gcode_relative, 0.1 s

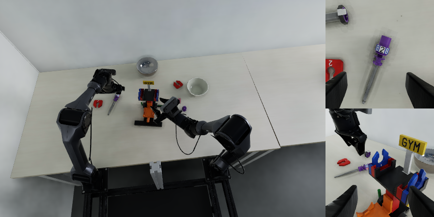R 306 -36 187, 73 64 -23, 66 -75 -1, 60. L 449 217 124, 29 7 -96, -11 -99 -10, 72. Camera -156 -33 998, 47 -3 -88, -9 -100 -1

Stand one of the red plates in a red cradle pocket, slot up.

T1 G91 G1 X0.0 Y0.0 Z0.0 A0.0 B0.0 C0.0 S61.1
T2 G91 G1 X1.8 Y11.3 Z-6.5 A-0.2 B1.2 C0.1 S73.1
